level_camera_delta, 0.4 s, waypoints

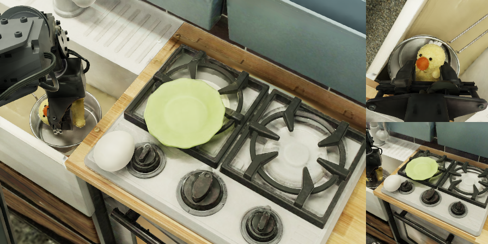R -157 620 409, 0 100 0, -6 0 100, 32. Camera 598, 0 84 53, 100 0 0

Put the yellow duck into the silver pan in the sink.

R500512500498501501495
